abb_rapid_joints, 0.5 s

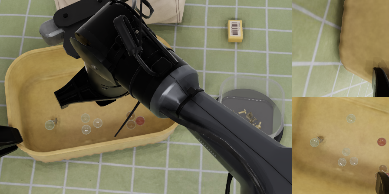R joints 46 131 -119 -4 72 16, 363 54 101, 19 11 -98, 50 -87 -1, 7. L joints 8 102 -35 -83 52 52, 299 186 65, 40 -71 -58, 28 -50 82, 13. Camera 14 -15 865, 40 2 -91, 4 -100 -1
T_ROB_R: MoveAbsJ [45.7,131.0,-118.8,-4.1,71.6,15.6], vmax, fine, tool0;
T_ROB_R: g_MoveTo 6.6;
T_ROB_L: MoveAbsJ [8.3,102.1,-35.1,-83.0,52.2,52.5], vmax, fine, tool0;
T_ROB_L: g_MoveTo 12.8;

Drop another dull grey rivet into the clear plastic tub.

T_ROB_R: MoveAbsJ [38.3,120.2,-99.4,-2.3,64.7,1.7], vmax, fine, tool0;
T_ROB_R: g_MoveTo 1.9;
T_ROB_L: g_MoveTo 11.5;
